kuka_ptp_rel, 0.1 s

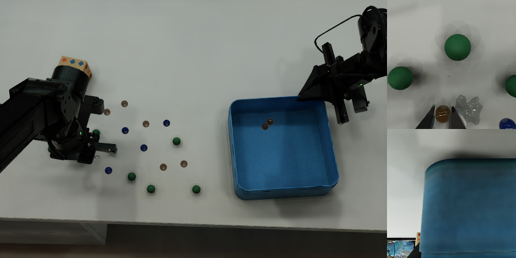R joints -1 137 118 -73 -41 84, 458 -193 56, -5 66 -75, -100 -7 1, 3. L joints -10 110 75 -54 -1 0, 341 247 14, -2 0 -100, -17 -99 0, 13. Camera 26 0 872, 40 3 -91, 2 -100 -2

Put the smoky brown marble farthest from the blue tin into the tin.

R: GRIP(0.2)
L: PTP_REL {A1 -0.42, A2 -0.53, A3 1.44, A4 -2.09, A5 0.01, A6 -0.45}
L: GRIP(0.0)
